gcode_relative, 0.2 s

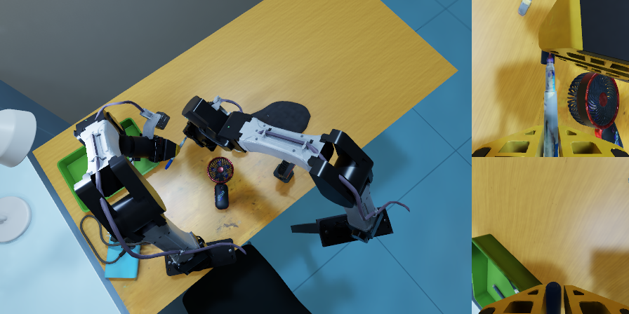R 352 191 83, 35 50 -80, -54 -59 -60, 9. L 310 245 91, 3 -74 -68, -48 -60 64, 7. Camera 48 107 868, 25 -4 -97, -18 -98 -1

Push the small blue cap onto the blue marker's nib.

T1 G91 G1 X4.4 Y-2.2 Z1.4 A1.0 B0.8 C0.9 S0.0
T2 G91 G1 X0.0 Y0.0 Z0.0 A0.0 B0.0 C0.0 S0.0
